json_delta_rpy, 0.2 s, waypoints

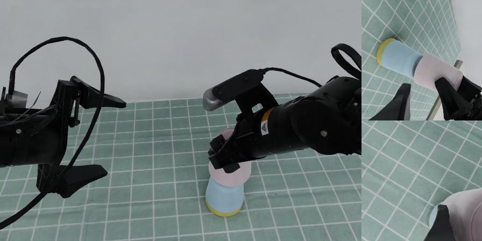R 337 -67 177, 46 31 -83, 56 -83 1, 61. L 299 120 253, 48 -66 -57, 49 -34 81, 100. Camera 29 6 575, 68 2 -74, -1 -100 -3

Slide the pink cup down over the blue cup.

{"right": {"position": {"x": 0.9, "y": 1.0, "z": -40.2}, "rotation": {"roll": -0.2, "pitch": 0.2, "yaw": 0.4}, "grip": 0.55}, "left": {"position": {"x": -0.3, "y": 0.0, "z": 0.0}, "rotation": {"roll": 0.0, "pitch": -0.1, "yaw": 0.0}, "grip": 1.00}}
